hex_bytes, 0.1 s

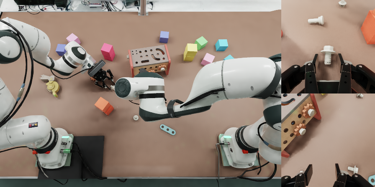R 37 860 328, 30 90 31, 72 0 -69, 51. L -197 1024 432, 64 56 -53, -63 0 -77, 44. Camera 1040, 0 94 35, 100 0 0

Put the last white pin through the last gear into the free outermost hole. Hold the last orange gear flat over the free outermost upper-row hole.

7E37E980D8008008006DC80A8037E3800800800816
